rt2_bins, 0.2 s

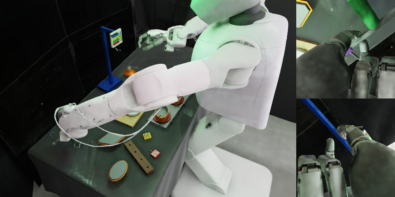R 496 -98 231, 40 79 -46, -91 40 -9, 19, tips -42 -82 196, -40 -107 195, -24 -79 95, -4 -81 90, 15 -87 80. L 554 447 117, 21 3 -98, 92 -35 19, 6, tips -39 89 191, -41 103 191, -25 78 98, -4 80 93, 15 85 83. Camera -16 879 870, 32 -66 -68, -90 -43 -2

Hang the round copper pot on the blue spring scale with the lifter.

0 128 128 128 128 128 128 195 128 128 128 128 128 128 128 128 128 128 128 128 128 128 128 129 124 128 126 127 128 255 128 128 128 128 128 128 128 128 128 128 128 128 128 128 128
